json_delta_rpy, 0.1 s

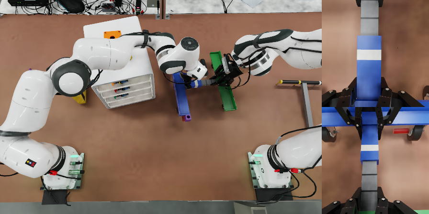R 419 -270 75, -6 62 -78, 99 12 1, 30. L 401 -121 78, 0 -9 -100, -99 -13 2, 39. Camera -98 20 1039, 36 0 -93, -1 -100 -1

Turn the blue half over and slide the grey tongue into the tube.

{"right": {"grip": 0.00}, "left": {"position": {"x": -0.4, "y": -0.1, "z": -0.2}, "grip": 0.00}}
